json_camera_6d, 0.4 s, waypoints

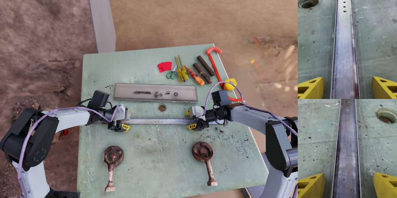R 195 105 841, -82 26 51, -3 -91 41, 56. L -102 109 834, 79 28 54, -1 89 -45, 55. Camera 804, 2 -46 -89
{"right": {"position": [0.195, 0.105, 0.841], "rotation": [-0.567, -0.324, -0.757, -0.031, -0.911, 0.412], "gripper": 0.056}, "left": {"position": [-0.102, 0.109, 0.834], "rotation": [0.608, -0.353, -0.711, -0.012, 0.891, -0.453], "gripper": 0.055}}

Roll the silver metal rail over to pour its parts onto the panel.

{"right": {"position": [0.201, 0.078, 0.772], "rotation": [-0.730, -0.330, -0.598, 0.000, -0.876, 0.482], "gripper": 0.057}, "left": {"position": [-0.104, 0.076, 0.765], "rotation": [0.759, -0.320, -0.568, 0.010, 0.877, -0.481], "gripper": 0.057}}
